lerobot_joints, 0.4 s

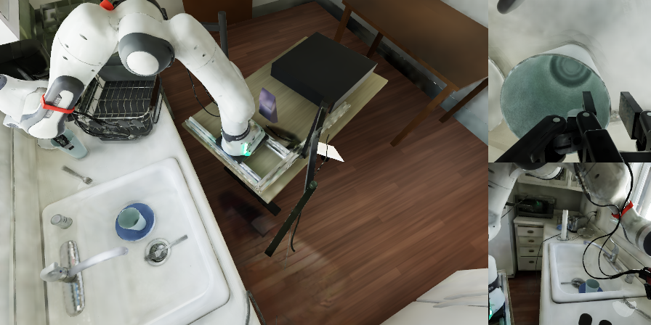R joints -26 27 -10 -101 -2 134 -36, 545 -407 122, 1 -14 -99, -5 99 -14, 28. Camera 408 464 904, -34 -34 -87, -71 71 0
{"j1.pos": -26.3, "j2.pos": 27.1, "j3.pos": -10.0, "j4.pos": -101.3, "j5.pos": -1.6, "j6.pos": 133.7, "j7.pos": -35.8, "grip.pos": 32}

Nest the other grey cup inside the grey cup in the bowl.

{"j1.pos": -26.3, "j2.pos": 27.1, "j3.pos": -10.0, "j4.pos": -101.3, "j5.pos": -1.6, "j6.pos": 133.6, "j7.pos": -35.8, "grip.pos": 0}
